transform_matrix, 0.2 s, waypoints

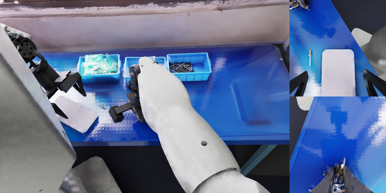R 348 41 13, -10 0 -100, 7 100 -1, 15. L 182 164 80, 25 -50 -83, -89 -46 1, 89. Camera 170 -299 704, 27 49 -83, 84 -54 -4
right matrix: -0.993 0.071 -0.095 0.348 0.071 0.997 -0.002 0.041 0.095 -0.009 -0.995 0.013; gripper: 0.015
left matrix: 0.383 -0.889 0.251 0.182 -0.736 -0.458 -0.499 0.164 0.559 0.006 -0.829 0.080; gripper: 0.089

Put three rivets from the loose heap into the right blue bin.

right matrix: -0.993 0.072 -0.095 0.348 0.072 0.997 0.008 0.043 0.096 0.001 -0.995 0.015; gripper: 0.000
left matrix: 0.382 -0.889 0.251 0.182 -0.736 -0.457 -0.499 0.165 0.559 0.006 -0.829 0.080; gripper: 0.090
